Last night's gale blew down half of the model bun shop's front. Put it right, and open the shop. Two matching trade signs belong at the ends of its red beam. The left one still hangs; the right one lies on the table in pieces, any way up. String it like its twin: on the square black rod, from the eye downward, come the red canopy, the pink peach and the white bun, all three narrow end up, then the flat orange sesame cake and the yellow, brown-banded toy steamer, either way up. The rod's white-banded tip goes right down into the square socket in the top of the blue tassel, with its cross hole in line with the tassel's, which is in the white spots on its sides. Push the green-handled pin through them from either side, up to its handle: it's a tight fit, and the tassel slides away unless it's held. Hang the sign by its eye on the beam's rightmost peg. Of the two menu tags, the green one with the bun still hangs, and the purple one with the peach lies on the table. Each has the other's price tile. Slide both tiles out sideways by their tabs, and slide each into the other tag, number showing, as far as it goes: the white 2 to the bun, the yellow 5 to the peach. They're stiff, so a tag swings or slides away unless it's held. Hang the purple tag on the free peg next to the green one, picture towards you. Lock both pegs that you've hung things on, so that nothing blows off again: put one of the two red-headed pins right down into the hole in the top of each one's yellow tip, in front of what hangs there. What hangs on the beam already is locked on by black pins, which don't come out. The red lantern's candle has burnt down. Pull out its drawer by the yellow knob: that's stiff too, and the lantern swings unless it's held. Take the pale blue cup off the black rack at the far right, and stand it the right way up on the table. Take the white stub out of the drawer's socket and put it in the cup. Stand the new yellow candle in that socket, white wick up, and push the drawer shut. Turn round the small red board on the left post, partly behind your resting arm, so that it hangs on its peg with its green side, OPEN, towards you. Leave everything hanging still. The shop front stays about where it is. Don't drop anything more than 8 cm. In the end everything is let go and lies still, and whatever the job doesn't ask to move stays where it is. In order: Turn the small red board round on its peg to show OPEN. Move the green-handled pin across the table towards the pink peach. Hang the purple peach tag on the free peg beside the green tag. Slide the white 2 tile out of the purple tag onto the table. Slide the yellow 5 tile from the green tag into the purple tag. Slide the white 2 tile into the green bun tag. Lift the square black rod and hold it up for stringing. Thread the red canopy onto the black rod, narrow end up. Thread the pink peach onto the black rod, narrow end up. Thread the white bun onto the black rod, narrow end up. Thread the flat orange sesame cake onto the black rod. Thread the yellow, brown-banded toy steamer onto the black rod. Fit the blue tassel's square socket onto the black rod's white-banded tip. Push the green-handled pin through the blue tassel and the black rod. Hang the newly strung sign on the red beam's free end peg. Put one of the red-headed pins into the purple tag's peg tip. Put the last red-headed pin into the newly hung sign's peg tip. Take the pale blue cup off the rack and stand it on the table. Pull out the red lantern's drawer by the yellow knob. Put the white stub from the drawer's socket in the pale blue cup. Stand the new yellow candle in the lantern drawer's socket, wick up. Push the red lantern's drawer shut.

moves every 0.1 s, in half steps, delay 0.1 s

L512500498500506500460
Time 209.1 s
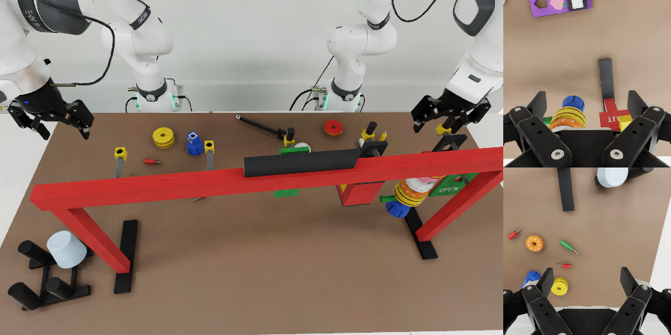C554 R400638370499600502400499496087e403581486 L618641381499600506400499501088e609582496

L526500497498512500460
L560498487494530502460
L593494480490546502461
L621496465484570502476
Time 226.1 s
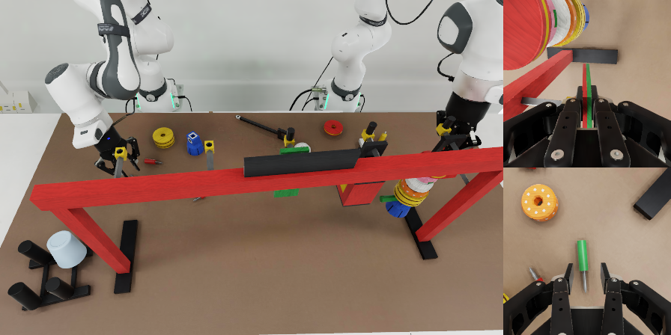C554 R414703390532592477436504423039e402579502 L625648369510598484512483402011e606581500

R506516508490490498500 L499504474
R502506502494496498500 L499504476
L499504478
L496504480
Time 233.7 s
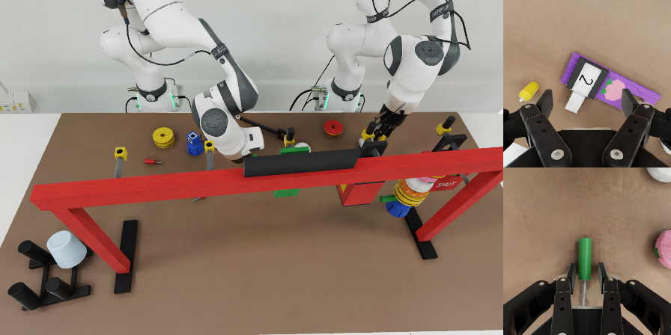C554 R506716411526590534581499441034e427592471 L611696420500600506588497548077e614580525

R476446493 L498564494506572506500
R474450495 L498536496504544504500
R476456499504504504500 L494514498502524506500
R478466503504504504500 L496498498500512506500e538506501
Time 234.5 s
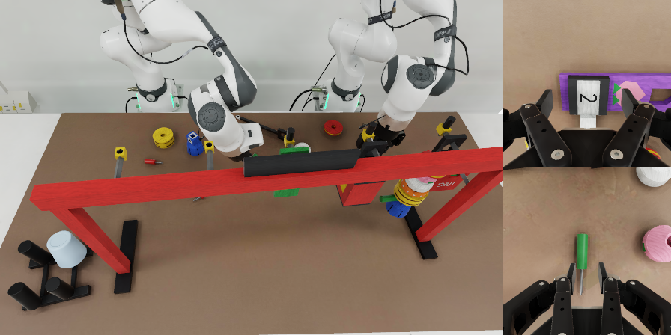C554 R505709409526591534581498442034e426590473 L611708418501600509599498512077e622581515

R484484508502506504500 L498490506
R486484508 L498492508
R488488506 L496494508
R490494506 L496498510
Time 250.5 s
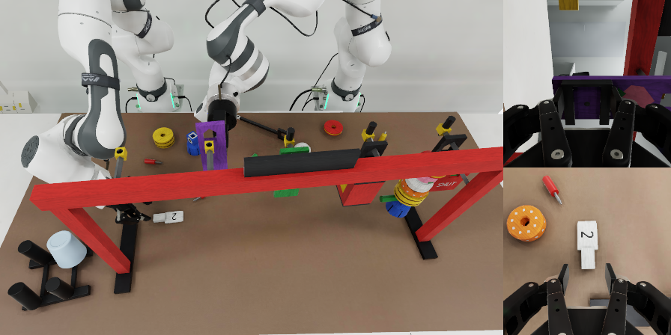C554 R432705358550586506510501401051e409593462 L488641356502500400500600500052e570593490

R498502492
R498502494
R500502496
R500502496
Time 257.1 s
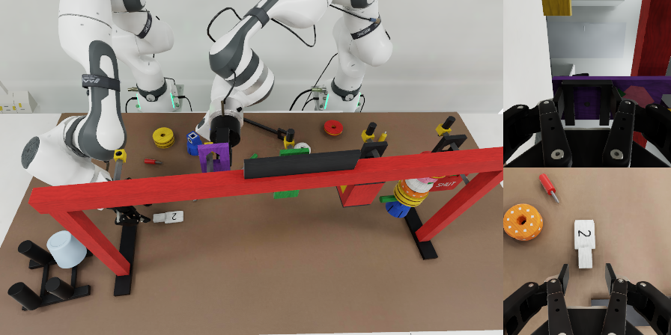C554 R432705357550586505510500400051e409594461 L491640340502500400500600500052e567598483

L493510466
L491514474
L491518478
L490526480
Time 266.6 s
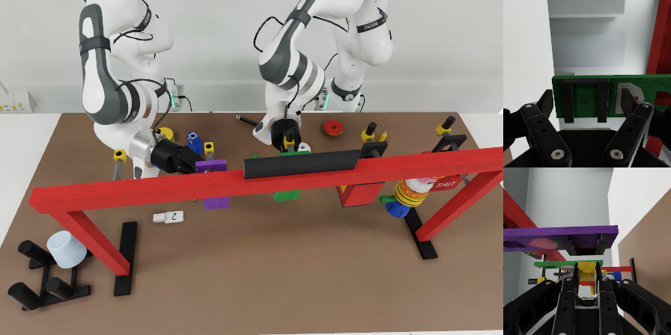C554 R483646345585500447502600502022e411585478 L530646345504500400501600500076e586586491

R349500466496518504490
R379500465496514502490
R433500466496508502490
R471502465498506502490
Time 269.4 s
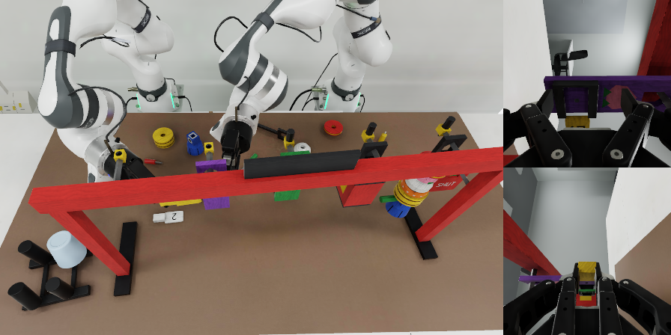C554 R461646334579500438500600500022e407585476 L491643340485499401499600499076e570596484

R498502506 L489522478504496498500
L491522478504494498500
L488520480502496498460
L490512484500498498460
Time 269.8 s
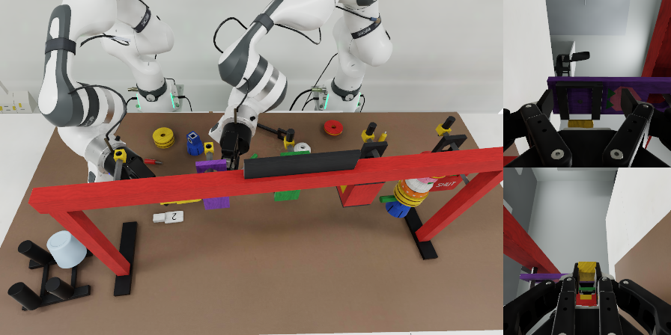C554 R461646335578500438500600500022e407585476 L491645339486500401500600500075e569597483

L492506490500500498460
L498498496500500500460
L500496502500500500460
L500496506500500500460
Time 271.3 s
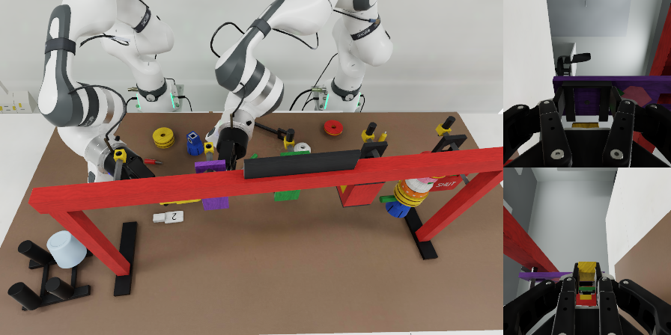C554 R461646335578500438500600500022e407585476 L490646337487500401500600500052e568599481

L504500504
L504500502
R502498498 L504500502
R502496496498504502490 L504502502
R502494494496506502490 L506502502
R502494494496508502490 L506502502
R504496496498506502490 L504502502
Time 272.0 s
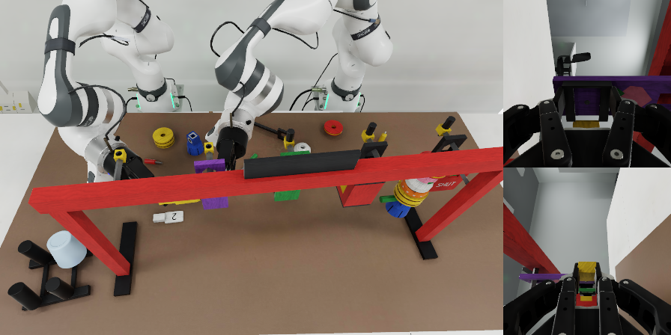C554 R460645334577499436501600498022e407585476 L489646337487500401500600500052e568599481

R508500500 L504500500
R510500502
R510502504
R510502504
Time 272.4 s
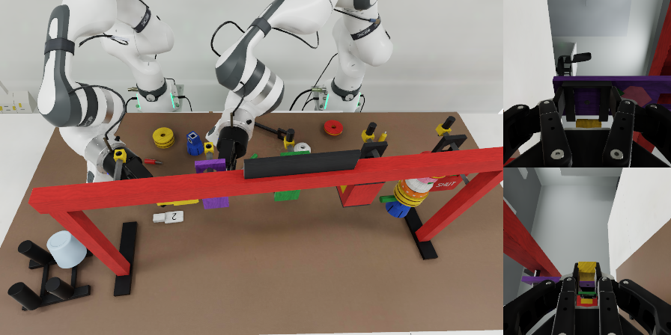C554 R460645333576498435500600498022e407585476 L490646338487501401500600501052e568599481

R510500504
R508498504
R504498502
hold
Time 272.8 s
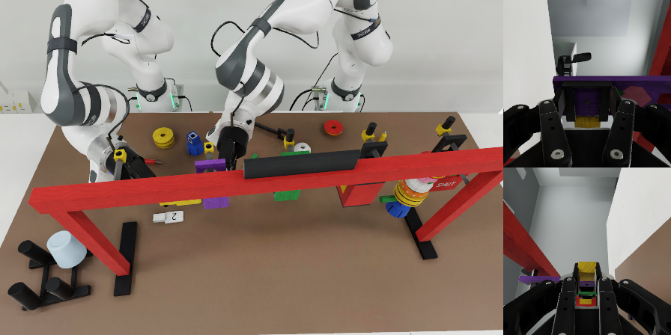C554 R461645334576499435500600498022e408585477 L490646338487501401500600501052e568599481

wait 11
R500500502
R504502502
R508502504
R512502504
R516500504
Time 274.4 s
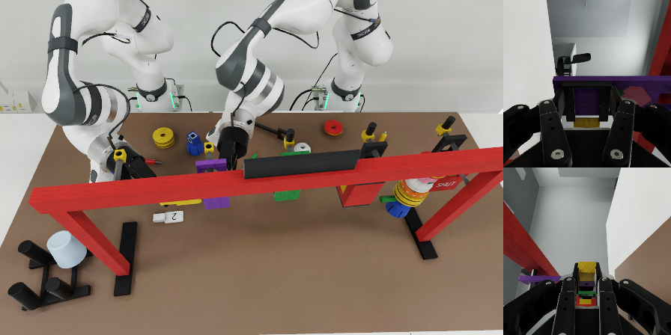C554 R461646334576499435500600499022e408585477 L490646338487500401500600500052e568599481

R520500504
R522500505
R522500505
R520502504
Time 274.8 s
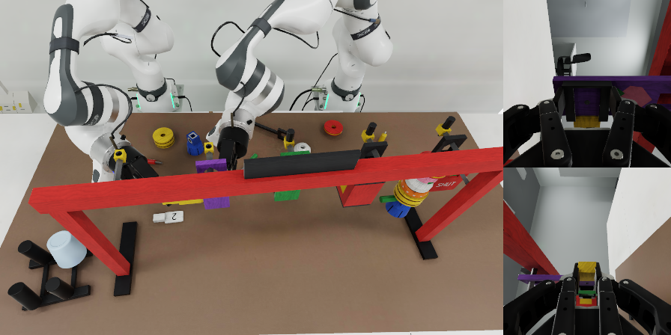C554 R463646334576499435500600498022e408585477 L490646338487500401500600500052e568599481

R520502504
R520502504
R518502504
R518502506 L496500500
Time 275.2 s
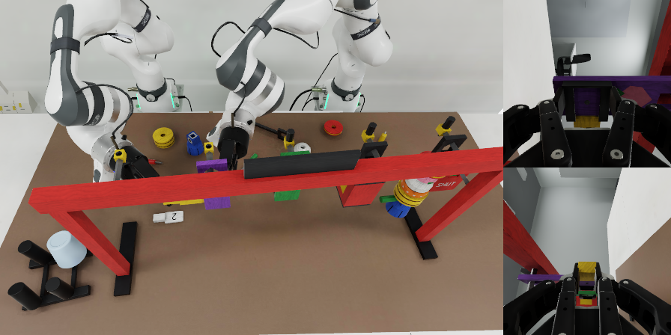C554 R463646334576499435500600498022e408585477 L490646337488500401500600500052e568599481

R518502506 L496500502
R518502506 L496500502
R516502506 L496500502
R516502506 L494500502
R516502506 L494502502
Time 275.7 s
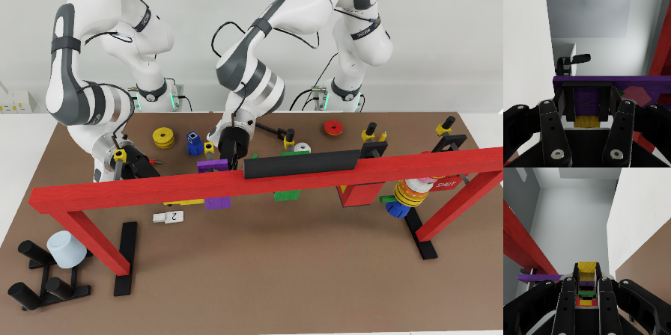C554 R463645334575499434500600498022e408585477 L491646337488500401500600500052e568599481

R516502506 L494502502
R516504506 L494502502
R516504506 L494502502
R516504506 L494500502
R516504506 L494500502
R516504506 L494500502
R516504506 L494500502
R506502502 L494500502
R496500500 L494500502
R496500498 L494500502
R494500498 L494500502
R494500498 L494500502
R494500498 L496500502
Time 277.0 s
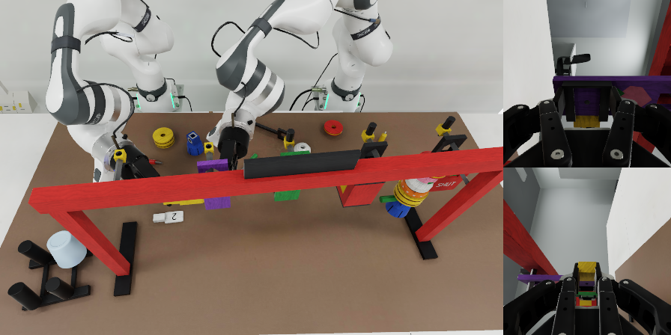C554 R463645334575499434500600498022e408585477 L490646337488500401499600500052e568599481

R496500498
R496500498
hold
hold
hold
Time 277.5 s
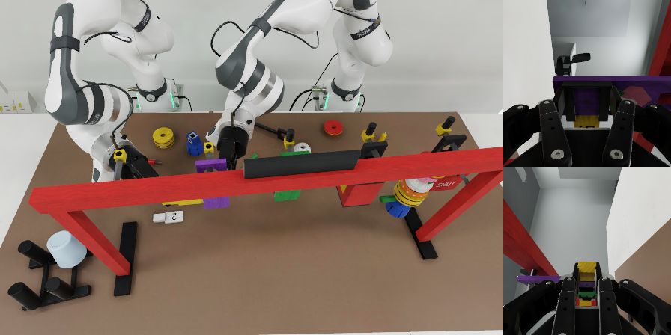C554 R462645334575499434499600498022e408585477 L490646338487500401499600500052e568599481

L502500498
L504500496
R504500498 L506500496
R504500498 L506500496
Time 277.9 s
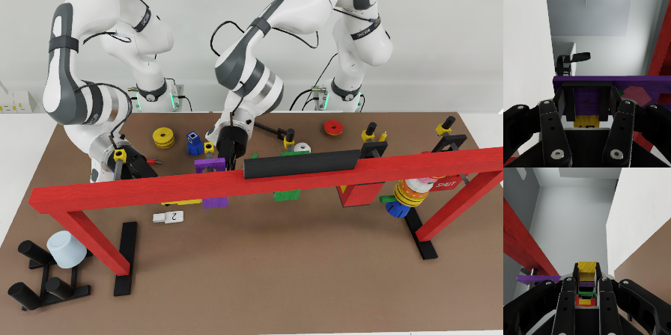C554 R462645334576499435499600498022e408585477 L489646338487500401500600500052e568599481

R504500498 L506500496
R504500498 L506502496
R504500498 L506502496
R504500498 L506502496
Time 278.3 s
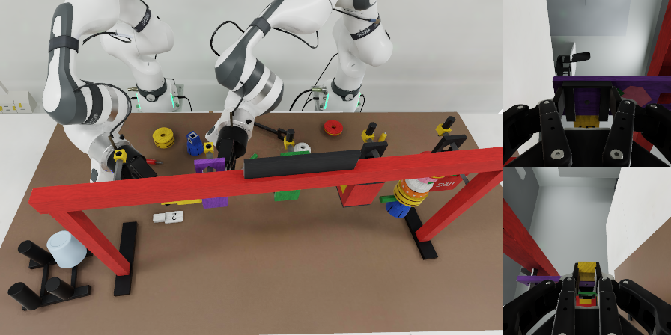C554 R462645334576500435499600498022e408585477 L489646338487500401500600500052e568599481

R504500498 L506502496
R500500502 L504502496
R494500504500500502490 L504502498
R492500506 L502502498
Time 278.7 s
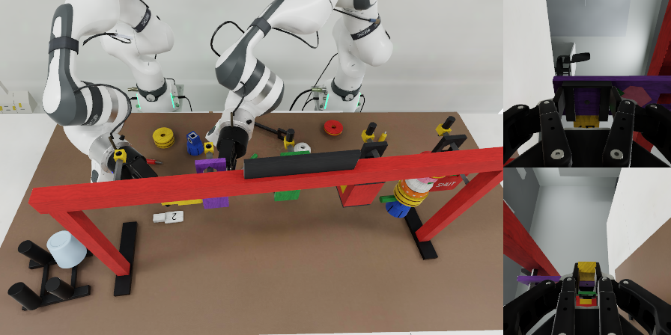C554 R462645334576499435500600498022e408585477 L490646338487500401500600500052e568599481

R490500508
R490500508 L502502498
R490500508
R492500508
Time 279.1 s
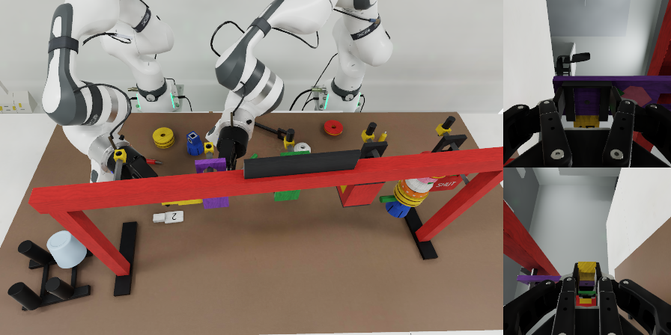C554 R463645334577499436499600498022e408585477 L490646338487500401500600500052e568599481

R494500508
R496500508
R500500508
R504500508
R506500508
R510500508
R512500510
R514500508
R514500508
R512500508
R512500508 L496502502
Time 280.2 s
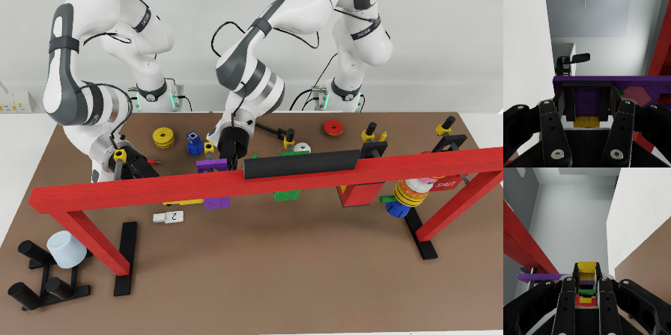C554 R464645334577499436499600498022e408585477 L490646337487500401500600500052e568599481

R502502504
R486502500500506502490
R478502495500508502490
R480500498500508502490 L504500498
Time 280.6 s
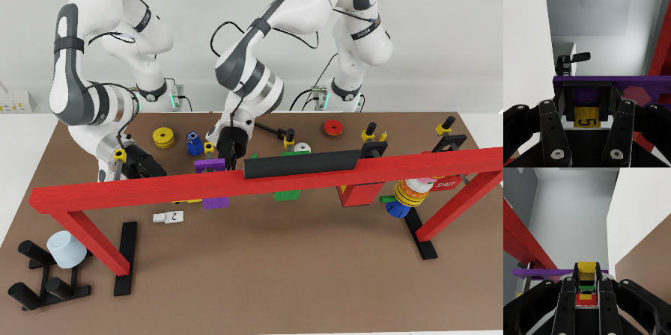C554 R467646335578500438499600498022e409585477 L489646338487500401500600500052e568599481

R480498498498506502490 L504500498
R482498498498506502490 L504500498
R486498498 L504500498
R490500498 L504500498
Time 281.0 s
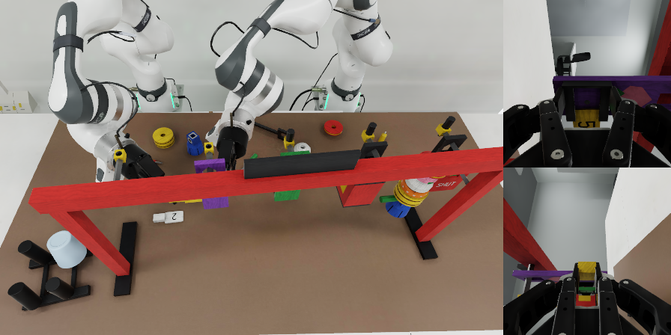C554 R466645335577501436498600499022e408585478 L489646338487500401500600500052e568599481

R494500498
L504500498
hold
hold
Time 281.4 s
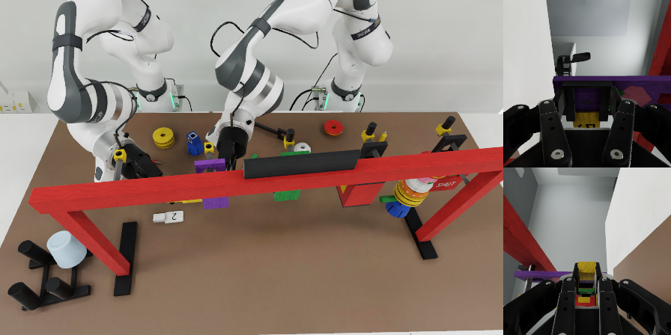C554 R464645335576500435498600498022e408584478 L490646338487500401500600500052e568599481

hold
R504498500
R508500502
R512500502
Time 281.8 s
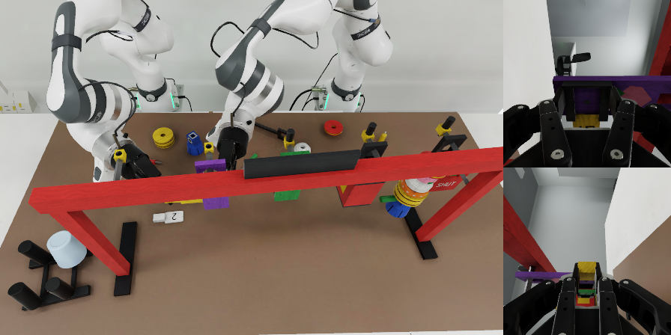C554 R464646335576500435498600498022e408584478 L490646337487500401500600500052e568599481

R518500504
R522500505
R528500505
R530502505
R532502505
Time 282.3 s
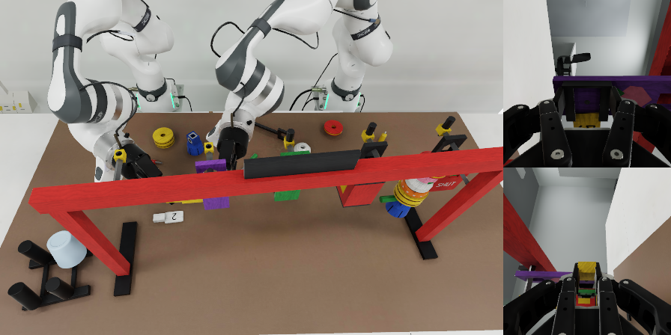C554 R465645335576500435498600497022e408584478 L490646337487500401500600500052e568599481

R532502505
R532502505
R532502505
R532500505
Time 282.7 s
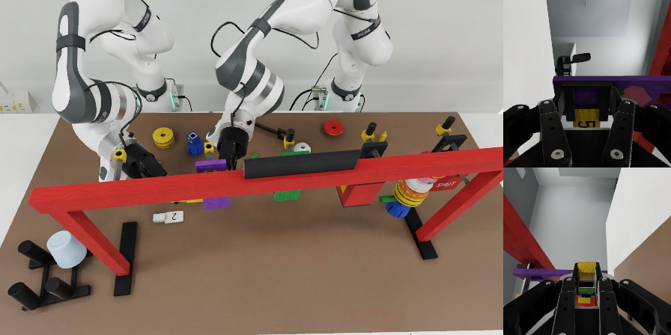C554 R467646336576500435498600498022e409584478 L490646337487500401500600500052e568599481

R532500505
R532500505
R534500505502496500490
R536500505
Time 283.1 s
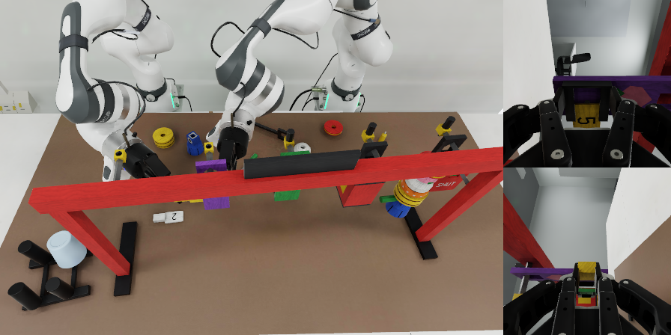C554 R469646336575500434499600498022e409584478 L490646337487500401500600500052e568599481

R540500505
R544500505
R548500507
R552500507 L498500504
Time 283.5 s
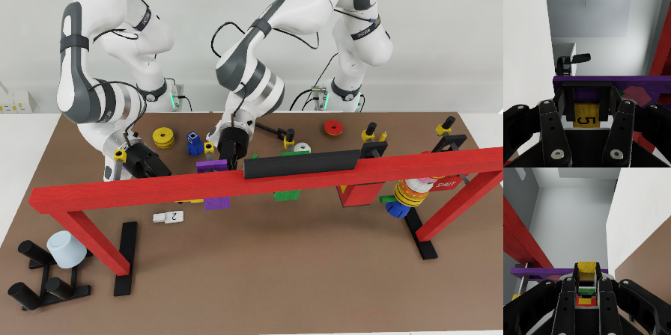C554 R469646336575500434499600498022e409584478 L490646337488500401500600500052e568599481

R556500509 L496500504
R556500509500494500490 L496500504
R554500509500494500490 L496500504
R550500509500492500490 L496500504
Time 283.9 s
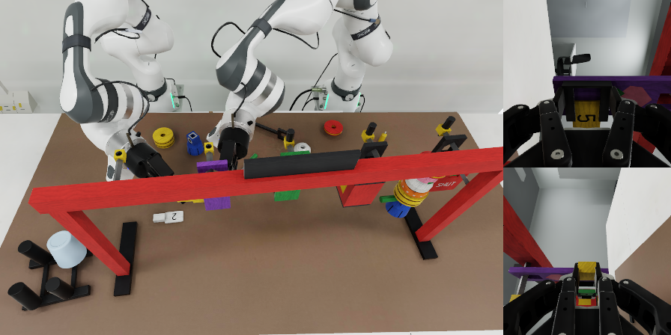C554 R471646336574500433499600498022e410584478 L491646337488500401500600500052e568599481

R548500509500492500490 L496500504
R546500507500492500490 L496500504
R544500507500492500490 L496500504
R538500505500494500490
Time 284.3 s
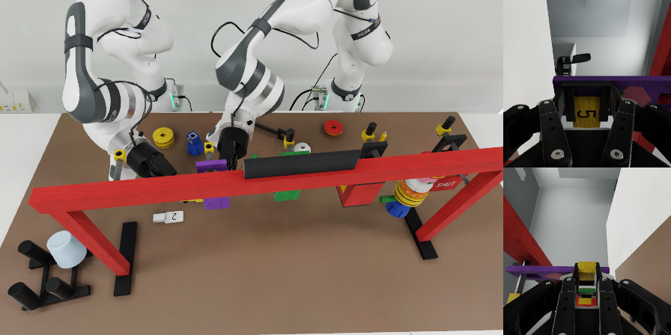C554 R473646336575499434499600498022e410584478 L490646337487500401500600500052e568599481

R526500501
R512502496
R508502496
R508502496
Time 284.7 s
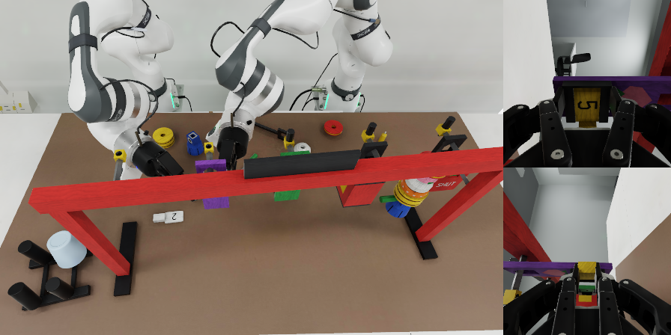C554 R476645337576500435499600498022e411584478 L490646337487500401500600500052e568599481

R508502498
R506502498
R504502500 L496500504
L496500504
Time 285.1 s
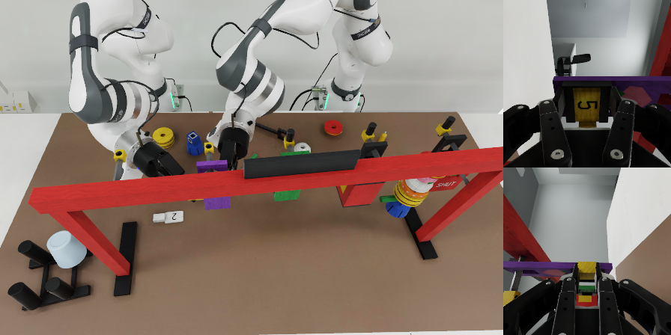C554 R476645337576500435499600498022e411585478 L491646337488500401500600500052e568599481

L496500504
L496500504
L496500504
L496500504
L496500504
L496500504
L496500504
L496500504
R502502500500498500528 L496500504
R502502500500498500528 L496500504
R502502500500498500528 L496500504
R494504498500500500518
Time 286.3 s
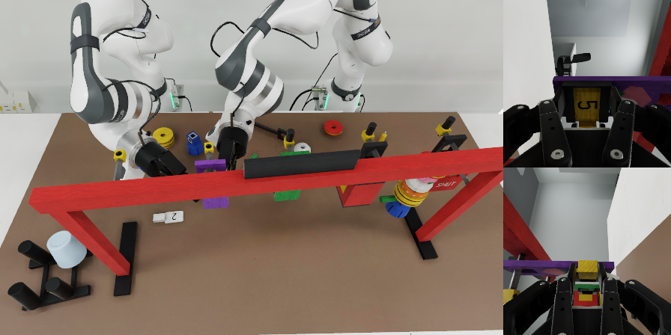C554 R478645337577499436499600498039e411585478 L490646338487500401500600500052e568599481

R486506496
R482506496
R482506496 L504498498500500498524
R482506496 L504498500500500498524
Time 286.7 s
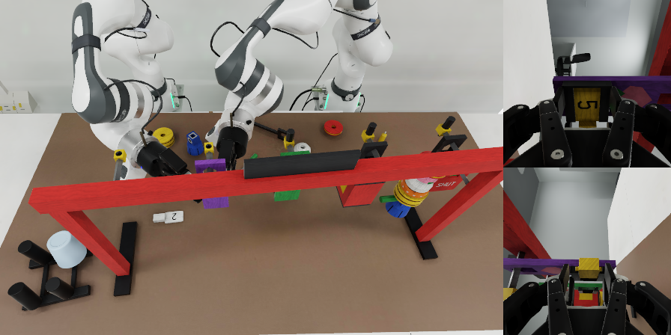C554 R479645338577499436499600498050e411585478 L490646338487500401500600500052e568599481

R482504496 L504498500500500498524
R484500496 L506498498500500500518
R480494502 L518498496500498500505
R478492507498502500500 L526496499
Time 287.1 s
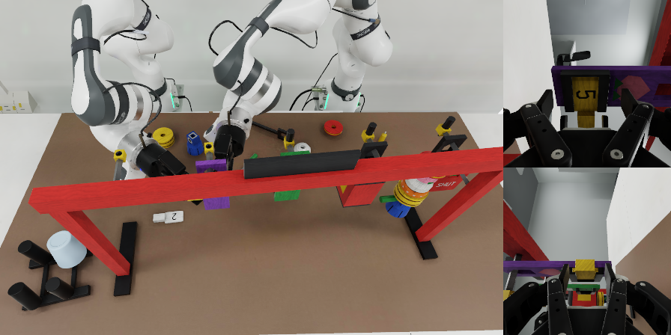C554 R478646337577499436499600498050e411585477 L488646339486500401500600500076e567599482

R469494521 L530498517
R461496537 L535500535
R445512555512496502500 L559502549502492500500
R430526568524492503500 L579500560500490502500
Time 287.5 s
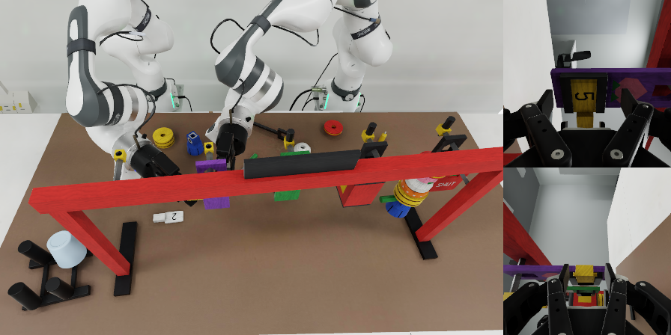C554 R473648337576500436499600499050e410585478 L490646341486501401501600500076e570596484

R418552574550486501491 L621498559500484500500
R412574574572482500491 L653498556500480500500
R406608568594484500492 L677498544502476500500
R409626560606486503500 L685496539502476498500
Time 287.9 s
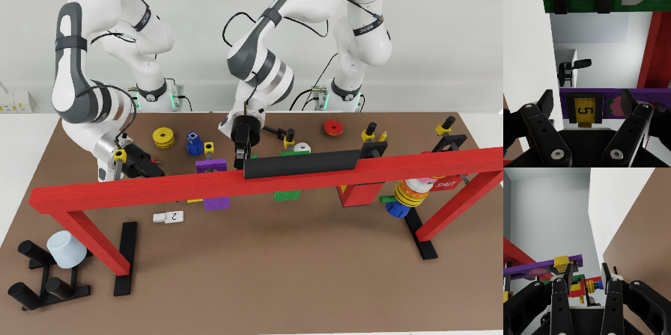C554 R462658344581517444496597523041e407584479 L502646347492501400502600501076e576591488

R411638550614492509500 L663496524502480498500
R415650540618496513500 L636496509500482498500
R415654524618504521500 L594498490498486500500
R416656516615508527500 L561498473498490500500
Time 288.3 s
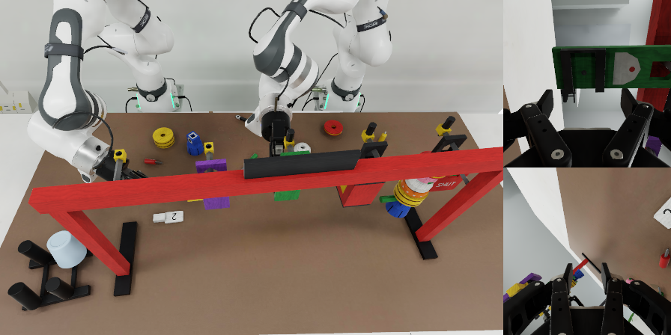C554 R448679354582548469488568572041e404586474 L523645350501503400502600503076e587585493

R424644508605512531500 L537500467498494500500
R430630504593514532500 L523500465
R448596497569514528500 L515500466
R464566493551512523500 L509502468
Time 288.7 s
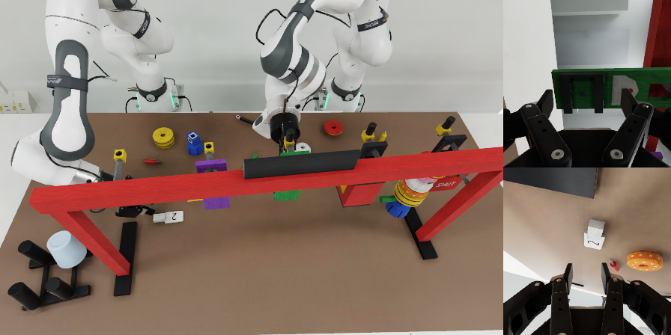C554 R435702359572570498485519597041e404594461 L529645348503502400503600502076e589585494

R482532490530508515500 L505504472
R494506490516504508500 L505506472
R500492490506502506500 L505508474
R502486492 L505508474
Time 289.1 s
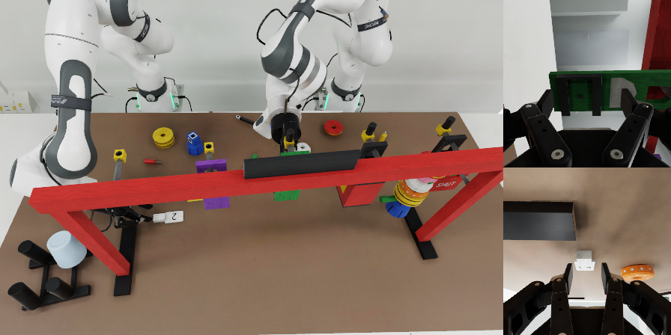C554 R432709359567573508487501599041e404599454 L529644347503502400502600502076e588585493

R502486494 L503508476
R504488494 L500506482
R504490496 L498504490498498502460
R504492498 L498502496498500502460
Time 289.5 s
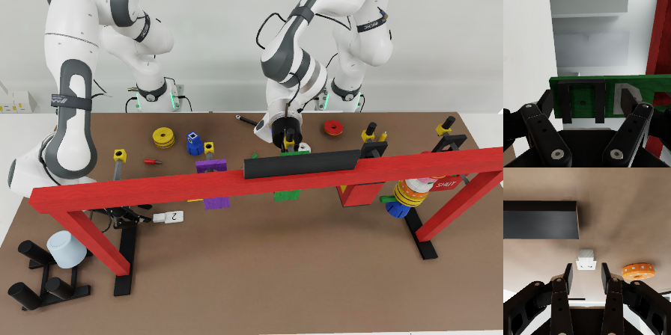C554 R431709358566574508488500599041e404599454 L530645344504502400503600502075e587586492

R502494500 L500498500500500502460
R500496502 L502496502500500500460
R498498502 L504494504500500500460
R498498504 L502494504500500500460
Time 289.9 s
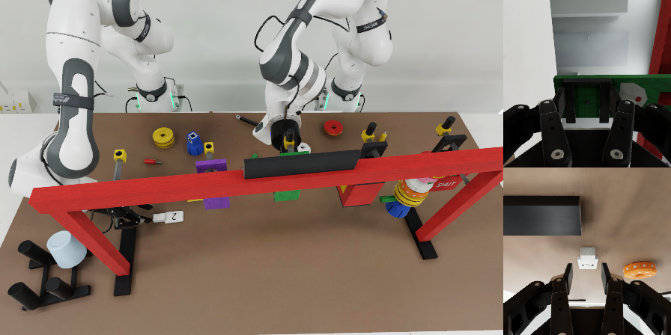C554 R432708357566575508488500599041e405599454 L529646344504502400502600502052e586587491

R500498504 L502494504500500500460
R500498504 L502494504
R500498504 L502494504
R500498504 L502496504
R500498504 L502496504
R500498504 L504496504
R500498504 L504496504
R500498504 L504496504
R500498504 L502498504
L502500504
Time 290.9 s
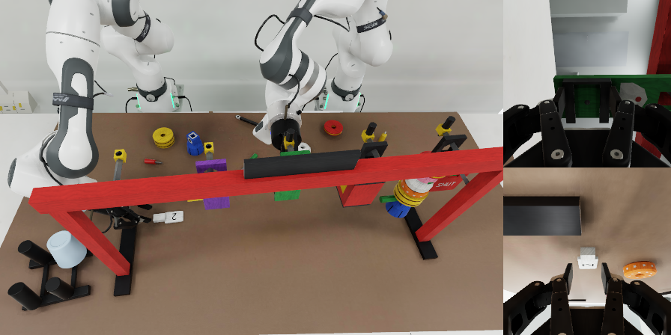C554 R432708357566575508488500599041e405599454 L529645344504501400502600501052e586586491

L502502504
L502504504
L502504504
L502504504
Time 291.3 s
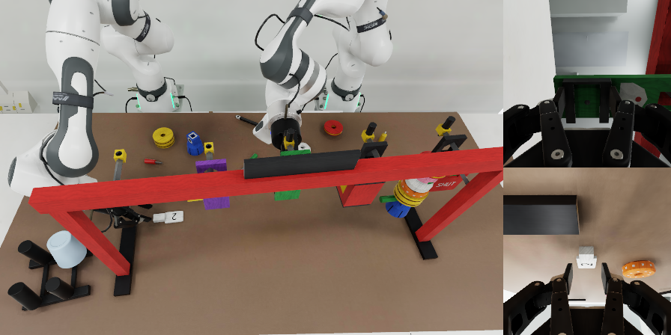C554 R432708358566575508488500599041e405599455 L529645344504501400502600502052e586586491

L502502504
hold
R506508498
R512514500
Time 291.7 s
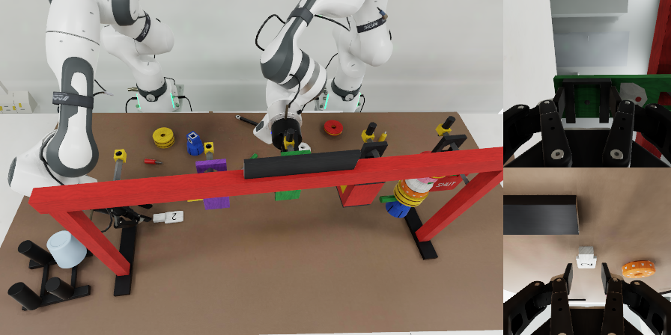C554 R432708358566575508488500599041e405599455 L530646344504502400502600502052e586586491

R522524501
R532534499
R532538497
R530538493
